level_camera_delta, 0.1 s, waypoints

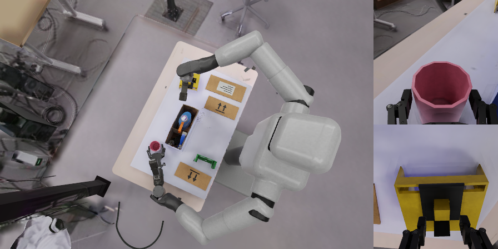R 17 1155 495, 5 97 25, -98 0 19, 42. L -183 1193 90, -15 26 96, 99 0 15, 72. Camera 1240, 0 98 19, 100 0 0

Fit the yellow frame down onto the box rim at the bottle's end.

R500518504501500500499 L500500500500500500501
